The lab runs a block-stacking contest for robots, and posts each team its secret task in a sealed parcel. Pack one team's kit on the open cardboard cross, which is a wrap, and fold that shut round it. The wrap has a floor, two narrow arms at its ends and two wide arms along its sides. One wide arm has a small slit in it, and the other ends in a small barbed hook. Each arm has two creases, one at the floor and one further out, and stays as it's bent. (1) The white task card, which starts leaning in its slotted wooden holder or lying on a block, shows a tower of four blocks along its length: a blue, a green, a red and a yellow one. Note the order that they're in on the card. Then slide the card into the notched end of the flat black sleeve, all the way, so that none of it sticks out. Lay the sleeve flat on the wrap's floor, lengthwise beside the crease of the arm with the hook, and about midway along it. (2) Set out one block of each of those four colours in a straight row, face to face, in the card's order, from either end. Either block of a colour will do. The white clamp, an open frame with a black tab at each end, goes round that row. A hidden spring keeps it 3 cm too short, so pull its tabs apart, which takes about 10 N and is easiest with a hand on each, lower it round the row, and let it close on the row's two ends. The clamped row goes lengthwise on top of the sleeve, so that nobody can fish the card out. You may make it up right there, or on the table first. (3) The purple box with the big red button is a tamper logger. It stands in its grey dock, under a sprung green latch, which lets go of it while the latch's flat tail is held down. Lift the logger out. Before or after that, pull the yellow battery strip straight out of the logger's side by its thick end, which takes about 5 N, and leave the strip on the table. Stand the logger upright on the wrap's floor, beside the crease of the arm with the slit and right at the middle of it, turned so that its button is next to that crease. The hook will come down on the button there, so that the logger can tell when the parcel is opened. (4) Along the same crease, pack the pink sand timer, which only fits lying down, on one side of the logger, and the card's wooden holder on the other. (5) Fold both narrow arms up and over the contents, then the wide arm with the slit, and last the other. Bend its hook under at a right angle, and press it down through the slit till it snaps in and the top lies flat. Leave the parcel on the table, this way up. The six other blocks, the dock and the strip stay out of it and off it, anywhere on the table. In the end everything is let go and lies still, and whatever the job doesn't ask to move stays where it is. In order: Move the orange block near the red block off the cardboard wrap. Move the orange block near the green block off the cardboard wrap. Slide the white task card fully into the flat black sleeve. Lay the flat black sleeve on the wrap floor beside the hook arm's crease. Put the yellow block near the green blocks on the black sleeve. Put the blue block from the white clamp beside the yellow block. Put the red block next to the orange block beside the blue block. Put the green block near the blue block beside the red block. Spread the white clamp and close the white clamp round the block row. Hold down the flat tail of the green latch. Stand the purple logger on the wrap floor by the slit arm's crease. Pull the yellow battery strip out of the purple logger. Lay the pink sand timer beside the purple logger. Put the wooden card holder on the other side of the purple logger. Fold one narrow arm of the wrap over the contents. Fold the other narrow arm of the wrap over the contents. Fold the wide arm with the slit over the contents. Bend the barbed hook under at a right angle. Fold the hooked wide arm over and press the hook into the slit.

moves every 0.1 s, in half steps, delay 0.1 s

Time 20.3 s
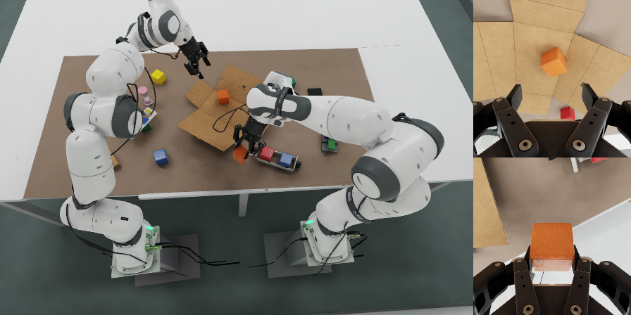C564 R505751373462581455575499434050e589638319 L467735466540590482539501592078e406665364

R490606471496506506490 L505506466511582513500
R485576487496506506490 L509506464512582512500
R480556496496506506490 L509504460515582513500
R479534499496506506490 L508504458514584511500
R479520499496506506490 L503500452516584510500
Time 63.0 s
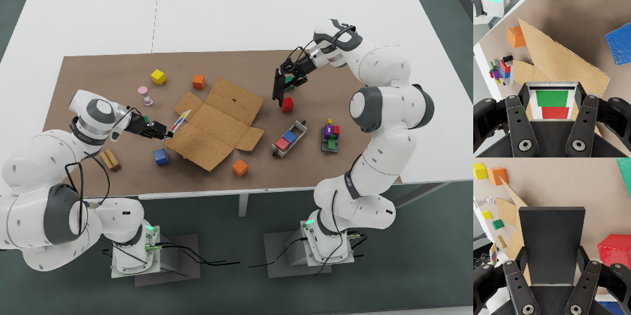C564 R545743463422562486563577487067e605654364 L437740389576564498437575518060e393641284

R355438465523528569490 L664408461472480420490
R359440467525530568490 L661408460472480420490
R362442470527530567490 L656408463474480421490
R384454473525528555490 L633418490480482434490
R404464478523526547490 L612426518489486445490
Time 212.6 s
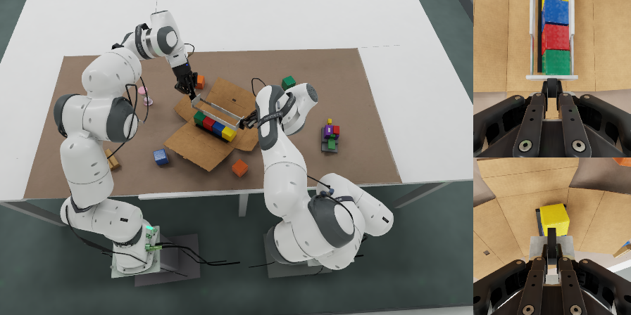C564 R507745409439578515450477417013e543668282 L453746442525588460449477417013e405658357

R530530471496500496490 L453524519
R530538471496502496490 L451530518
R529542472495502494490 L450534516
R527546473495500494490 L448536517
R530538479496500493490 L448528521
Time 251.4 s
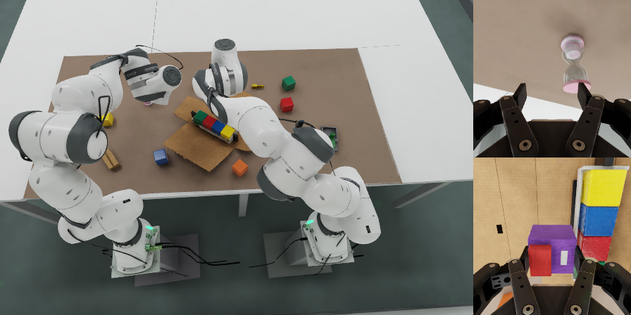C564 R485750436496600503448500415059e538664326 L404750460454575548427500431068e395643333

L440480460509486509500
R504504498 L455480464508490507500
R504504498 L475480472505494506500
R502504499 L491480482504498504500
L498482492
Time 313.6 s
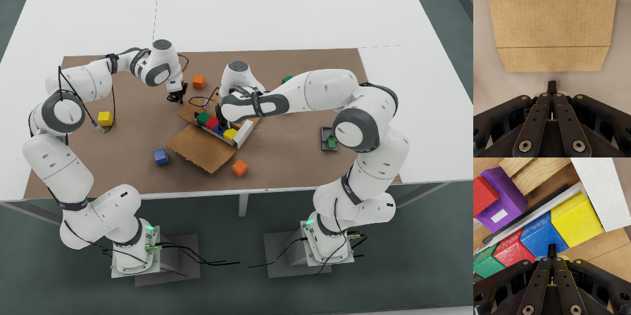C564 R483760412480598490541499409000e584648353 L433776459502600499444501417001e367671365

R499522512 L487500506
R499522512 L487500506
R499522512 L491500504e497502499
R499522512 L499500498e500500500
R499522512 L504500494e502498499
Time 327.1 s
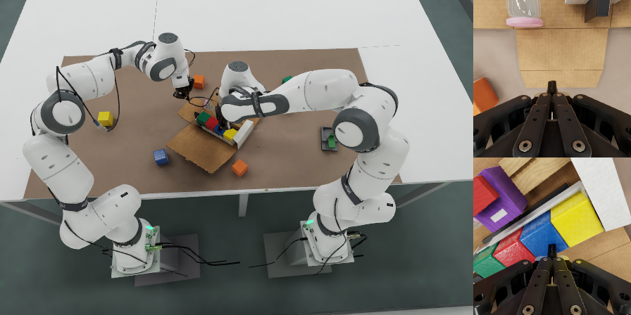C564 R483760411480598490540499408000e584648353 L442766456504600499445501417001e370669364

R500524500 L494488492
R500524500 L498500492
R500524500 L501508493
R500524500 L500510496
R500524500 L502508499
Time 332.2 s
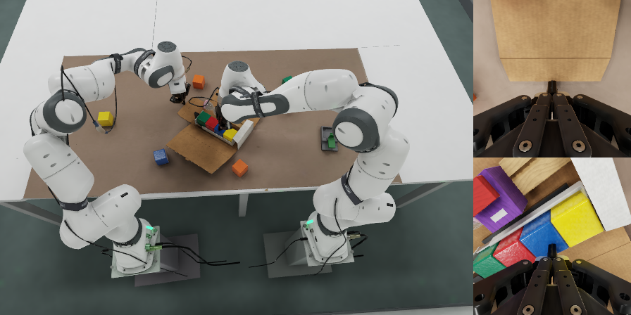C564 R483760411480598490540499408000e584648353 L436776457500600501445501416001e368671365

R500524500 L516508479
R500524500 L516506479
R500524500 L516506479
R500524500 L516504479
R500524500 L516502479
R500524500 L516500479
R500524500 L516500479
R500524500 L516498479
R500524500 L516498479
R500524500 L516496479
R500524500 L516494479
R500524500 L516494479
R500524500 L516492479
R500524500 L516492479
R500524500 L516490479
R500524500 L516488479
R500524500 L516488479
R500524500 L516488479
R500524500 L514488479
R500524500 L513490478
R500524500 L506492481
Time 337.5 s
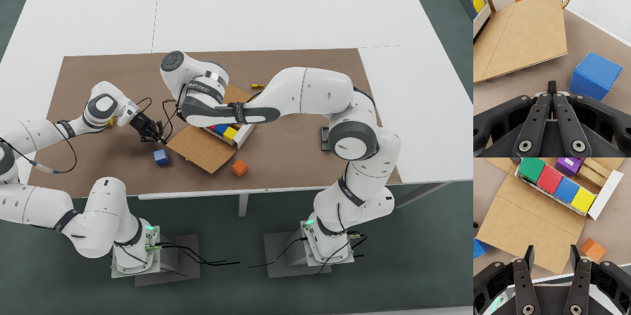C564 R468721392511599511599489497050e574648348 L423769396570554453446498416001e321689330

R454480520526416498500 L506494517
R456484529527416500500 L504496516
R461490546528416502500 L501500515
R469490563529416504500 L501502511
R475490584530418505500 L499502507
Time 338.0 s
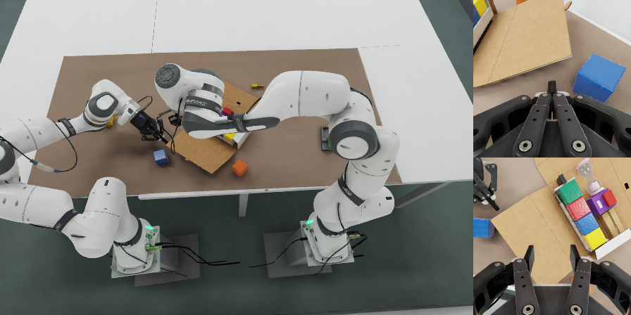C564 R458719396499596527588488546050e574648349 L424768398570555454445500416001e322689331

R478488596530418507500 L499504503
R482488589529428508500 L497506499
R484488575526438507500 L497506499
R489490546517458503500 L496504497
R492492520512474501500 L496504497
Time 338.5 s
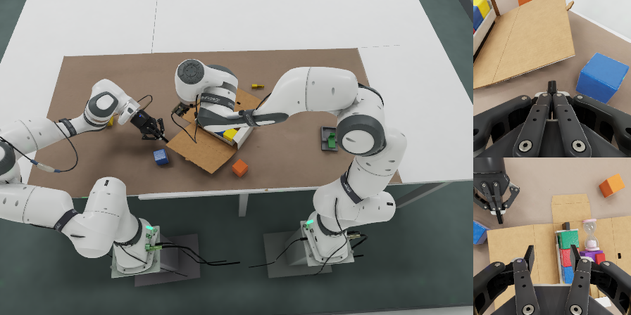C564 R454719412478591535561484578050e580648351 L424768399571554454445501416001e321691331

R493492504508486498500
R493490499506492499500
R494490501506494499500
R496490504506494499500
R497492504504496500500
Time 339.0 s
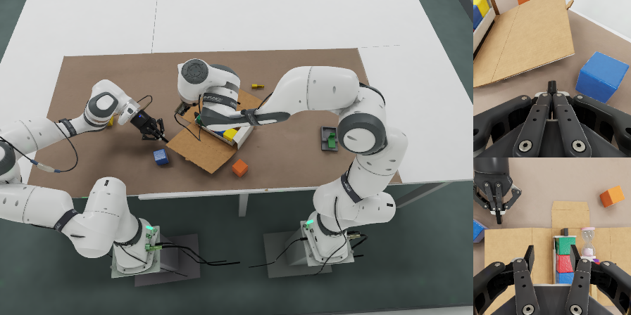C564 R453719413476590536555482581050e581648352 L424768399571554454445501416001e321691331

R499494503
R500496504
hold
hold
hold
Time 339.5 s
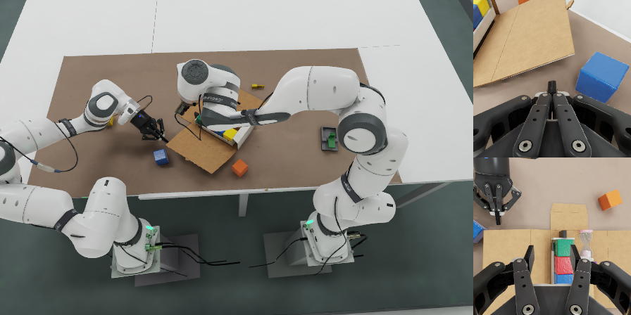C564 R453718414475590537554481582050e581648352 L424768399571554454445501416001e321691331

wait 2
L526498480
L552498465
L559472471
L560446486
L552422510
L546408529
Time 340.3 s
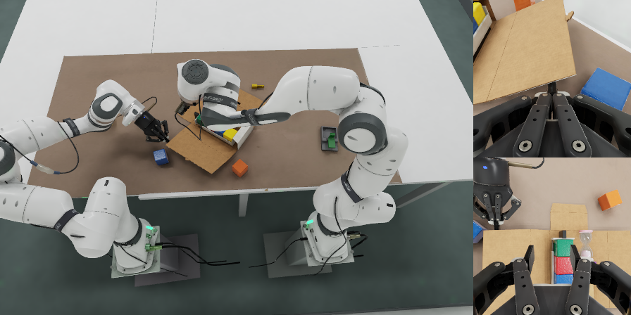C564 R453718414475590537554481582050e581648352 L430765396569555453444500417001e321690331

L546404539
L547404550
L552408559
L555414566
L558424567
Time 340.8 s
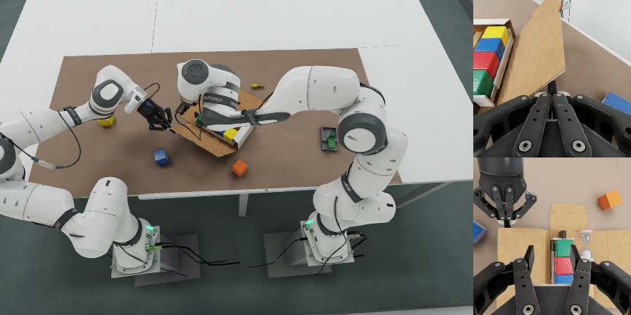C564 R453718414475590537554481582050e581648352 L437751403570556456446501416001e324688335

L558432567
L554442565
L549446563
L512444556
L478440549
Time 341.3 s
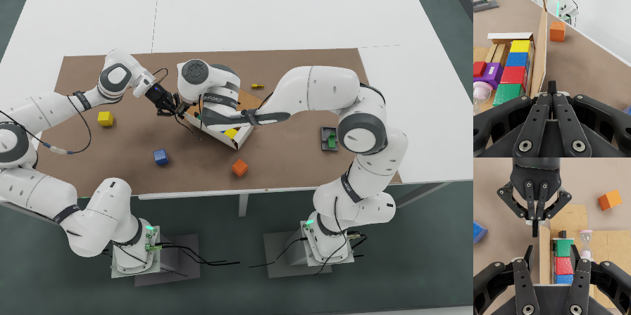C564 R453718414475590537554481582050e581648352 L446742414570556455445501417001e330688346

L451446554
L437454558498498501500
L446490585503498505500
L460526609507500510500
L474558631512504514500
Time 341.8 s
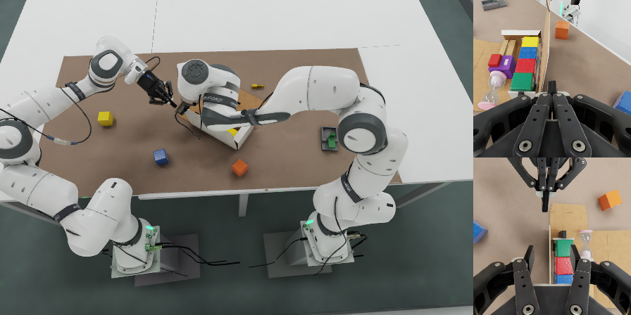C564 R453718414475590537554481582050e581648352 L436737425570557456447499415001e333688350

L482576643513506518500
L485580646513506518500
L481578646513506518500
L483574622512506512500
L486572598510506506500
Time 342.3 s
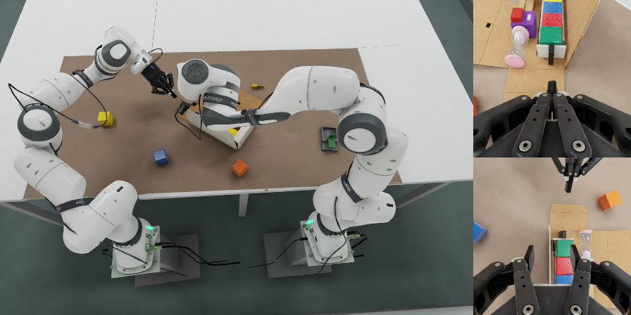C564 R453718414475590537554481582050e581648352 L432752449561568460447498415001e346691365

L499572561506506499500
L508574530503504496500
L513576509501504493500
L517578503503502492500
L516554505504502491500
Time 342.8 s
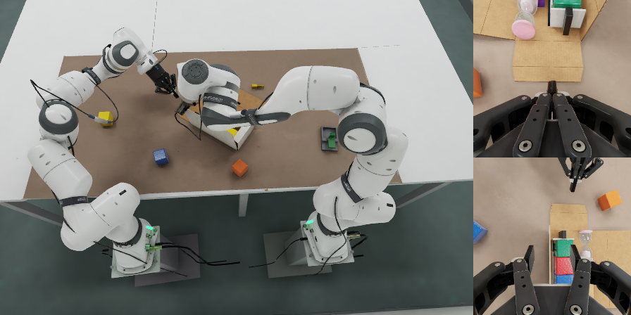C564 R453718414475590537554481582050e581648352 L431766457557572460446497416001e353697372

L516532505504502491500
L515514504505502493500
L512504505506502495500
L510502506507502496500
L510502506507502496500
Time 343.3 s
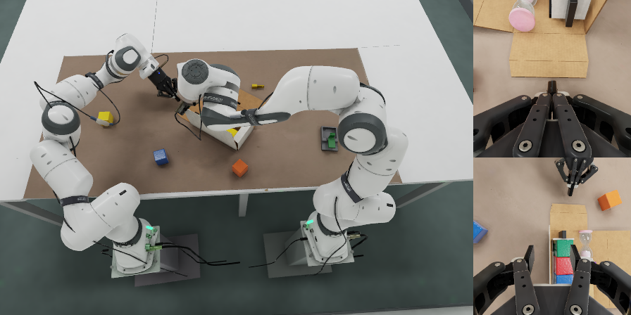C564 R453718414475590537554481582050e581648352 L432771458558571460446497416001e353701373

L511502504505502497500
L509502500
L505502497
hold
hold
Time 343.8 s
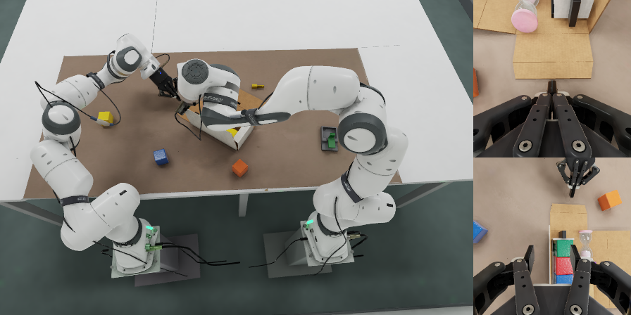C564 R453718414475590537554481582050e581648352 L433772458559571461445500416001e353701373

hold
hold
hold
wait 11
R497524504
R496546509496500502500
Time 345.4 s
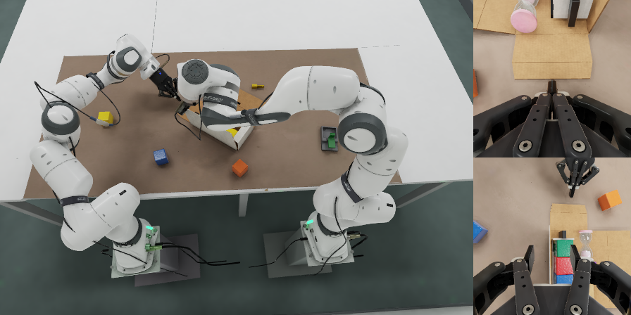C564 R453718414475590537554481582050e581648352 L433771458559571462445500416001e352701373

R494562514
R490572516496498504500
R489570514
R487566511
R487558509
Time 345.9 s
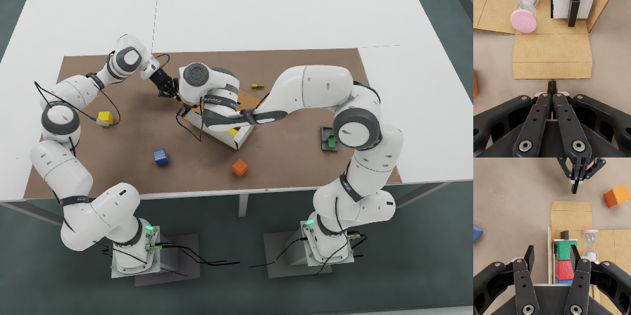C564 R453727417475590535555484582050e579651356 L433771458559571462445500416001e352701373

R488552508
R491536504503498501460
R495520503503498501460
R496508502504498503460
R497500504505498502466
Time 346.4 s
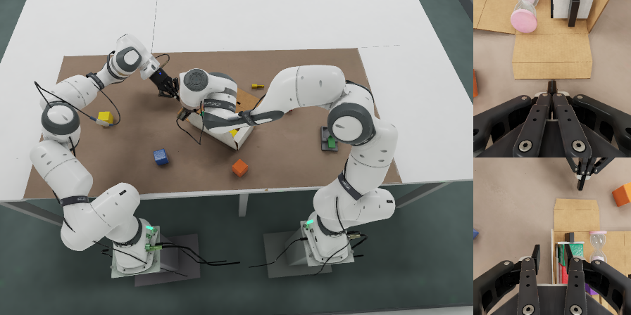C564 R451735418475591533555485582028e578654361 L433771458559571462445500416001e352701373

R498498505505498502480
R500500504505498502491
hold
hold
hold
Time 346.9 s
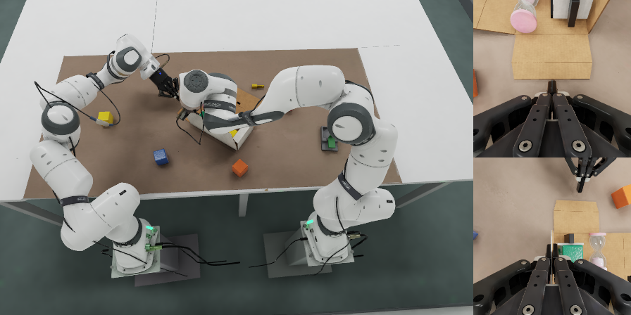C564 R451735418475590535554484582004e578654361 L433771458559571462445500416001e352701373

hold
hold
R504500500
R504500500
R504500500
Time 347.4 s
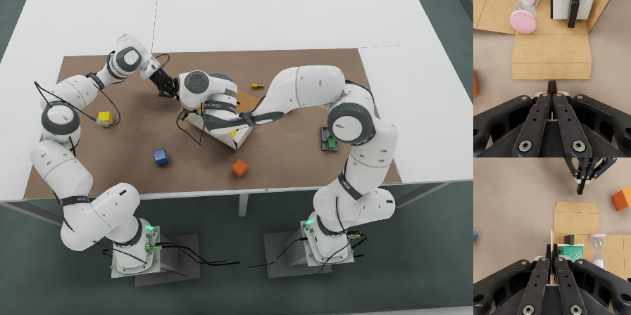C564 R450735418473590535554484583004e578654361 L433771458559571462445500416001e352701373

R506500499
R506500499
R506500499
R506500499
R506500499
R506500499
R506500499
R506500499
R504500500
R504500500
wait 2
R504498500
R505494497500500500497
R509490496502500504497
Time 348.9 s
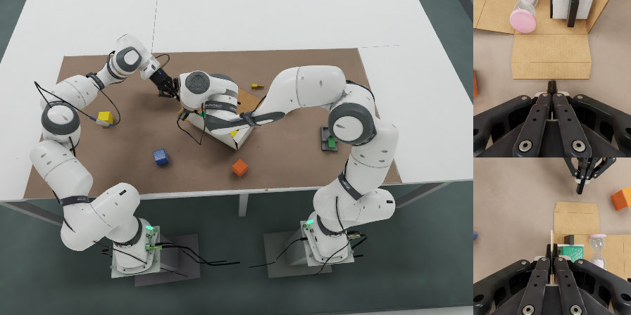C564 R451735418473590535554484583004e578653360 L433771458559571461445500416001e352701373

R511484495503500505497
R510478493504500509497
R509472491505500511497
R505466488507502514497
R504462489507502514497
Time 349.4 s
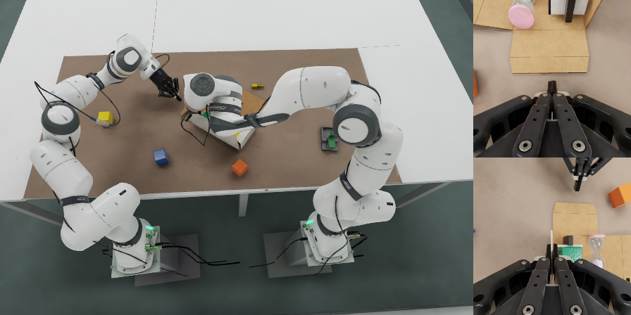C564 R454735417472589537554483583004e581651358 L433771458559571461445500416001e352701373

R501462488507502514497
R499464489504502513497
R494468492504502512497
R489470496501502511497
R483470497498502510497
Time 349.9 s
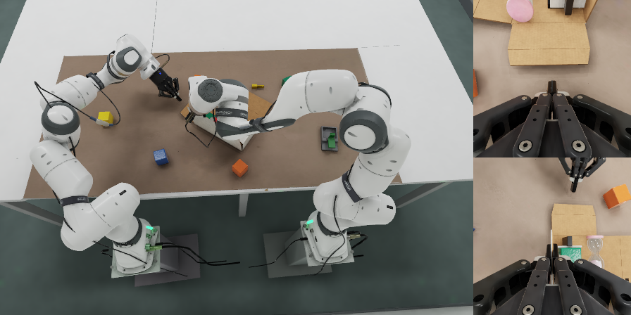C564 R457733416470586540554481582004e584648353 L433771458559571461445500416001e352701373

R481470498498502510497
R479470497498502510497
R479470497498502510497
R479470497498500510497
R479472499499500507497
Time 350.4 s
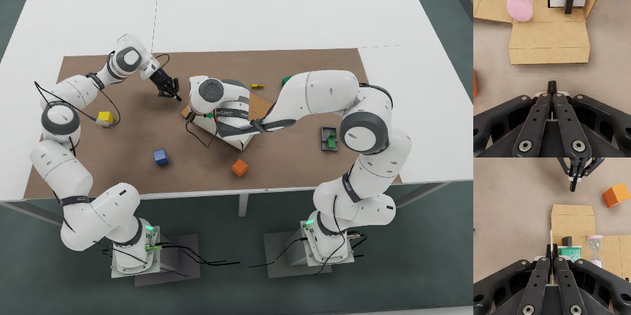C564 R457733416469586540555482581004e584647352 L433771458559571462445500416001e352701373

R484478499
R487484502
R493490504
R495496503
R496500502
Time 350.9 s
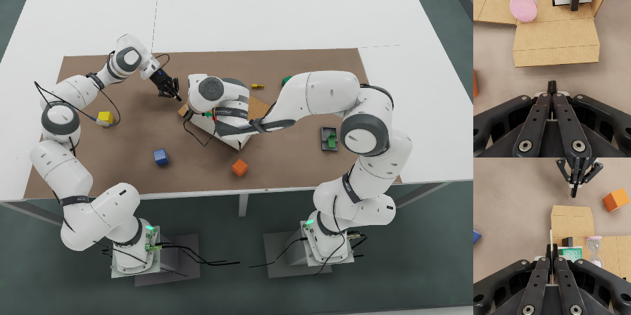C564 R455729415467585540556484581004e583647350 L433771458559571462445500416001e352701373

hold
R498504501
R498504501
R498504501
R498504501
R498504501
R498504501
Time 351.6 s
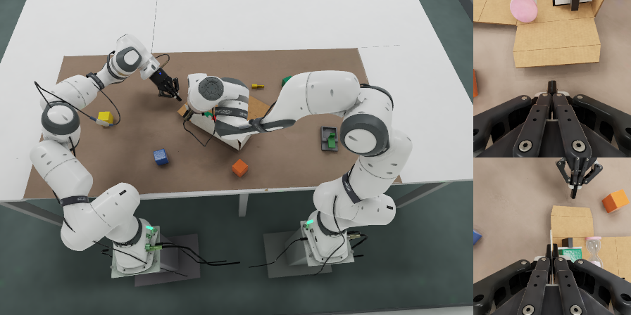C564 R455729416466585541556483581004e583647350 L433771458559571462445500416001e352701373

R498504501
hold
hold
hold
hold
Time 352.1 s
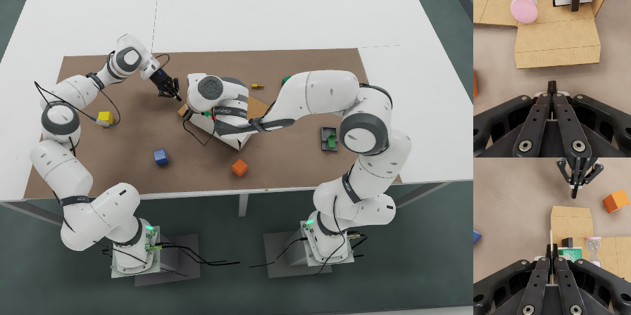C564 R455729416467585540556484582004e583647351 L433771458559571462445500416001e352701373

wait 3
L491502482
L484504463
L479506444
L476510429
L484512428
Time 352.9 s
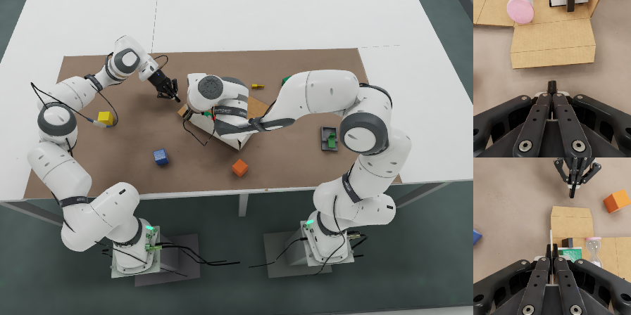C564 R454729416466585540555484582004e583647351 L431772456560570462446501416001e350700371

L495514431
L507512443
L517508454501502506500
L519506462499502507500
L516504465500502509500
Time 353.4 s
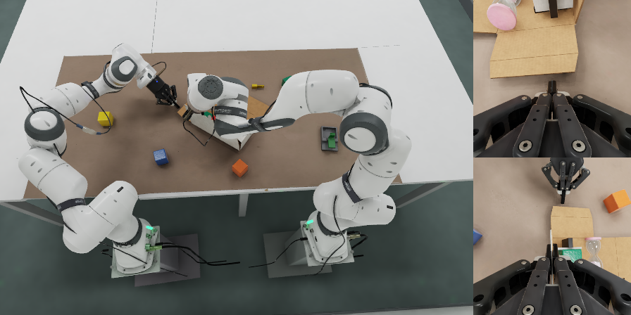C564 R454729416466585540555484582004e583647351 L432773448562568462446502416001e343700366

L512498470500502509500
L507490474500502509500
L506480472499502507500
L509472473499502507500
L510466471499502507500
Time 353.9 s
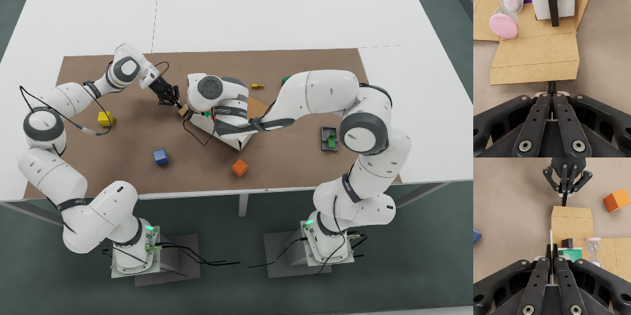C564 R455730416467586540556484582004e583647351 L435771447562569462446502416001e343698366

L513464469499502507500
L514464466496504506500
L518466464496504506500
L512478465496504504500
L507488465494504505500
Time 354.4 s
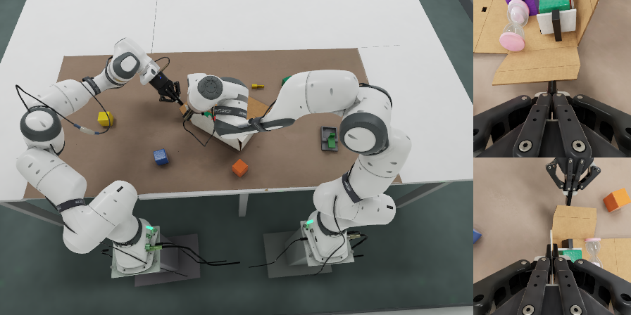C564 R455730416467586540556484581004e583647351 L438764447561570464446503416001e343696365

L501496466494502505500
L499500467493502504500
L499502467493502504500
L499500467493502504500
L499502471496502504500
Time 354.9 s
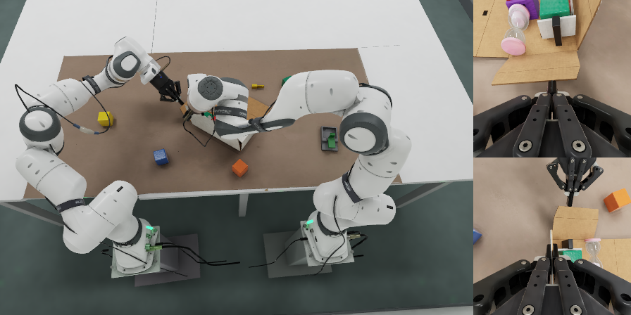C564 R455730415467586540556484582004e583647351 L439763446561570463446503416001e343694365

L496502479497502504500
L492502493
L493500504
L495500507
L499500507
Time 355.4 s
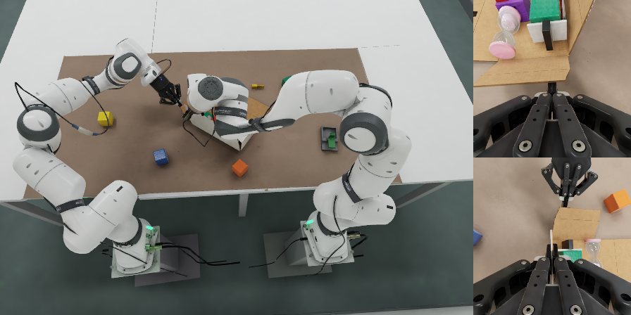C564 R454729415466585540556484582004e583647351 L438763441559571461445499416001e344691363

L504502507
L504502507
L505500506
L505500506
L504500504
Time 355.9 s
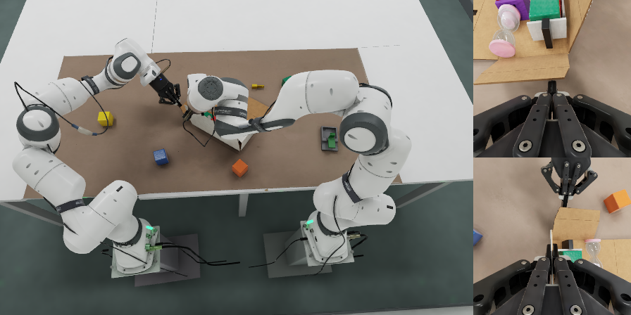C564 R454729415466585540556484582004e583647351 L438763442559571461445500416001e344691363

L504500504
L504500503
L504500503
L504500503
L504500503
L504500503
L504500503
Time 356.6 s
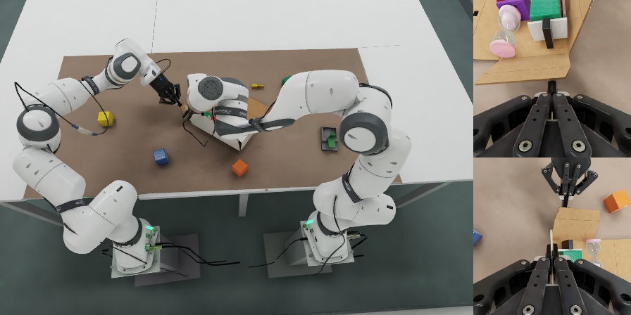C564 R454729416466585540556484582004e583647351 L438763442559571462445500416001e344691363

hold
L502498504
L499496503
L499496503
L501496502
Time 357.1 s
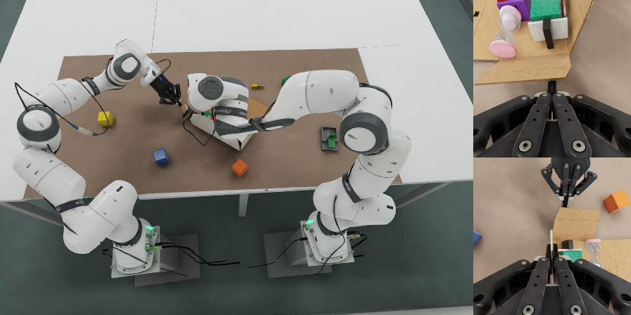C564 R454729416466585540556484581004e583647352 L438763442560570462445501416001e343692363

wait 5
R502508499 L497504499
R502514499 L497508499
R501522497 L497512499
R501530497 L497514499
R501536497 L497516499
R498540496 L497518499
